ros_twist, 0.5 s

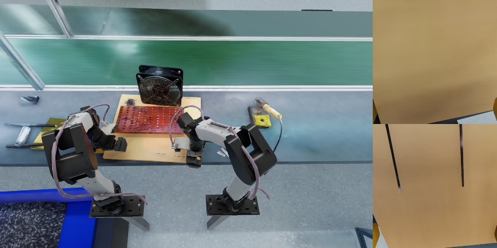R 218 -88 19, 4 -2 -100, 99 -16 4, 94. L 232 281 27, -2 -22 -98, -7 -97 22, 94. Camera -160 -25 872, 53 -3 -85, -2 -100 2

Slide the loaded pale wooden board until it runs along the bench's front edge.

right_twist: {linear: {x: 0.029, y: -0.021, z: 0.018}, angular: {x: -0.06, y: -0.12, z: 0.00}}
right_gripper: {position: 0.094}
left_twist: {linear: {x: 0.008, y: -0.038, z: 0.014}, angular: {x: -0.13, y: -0.04, z: 0.00}}
left_gripper: {position: 0.094}
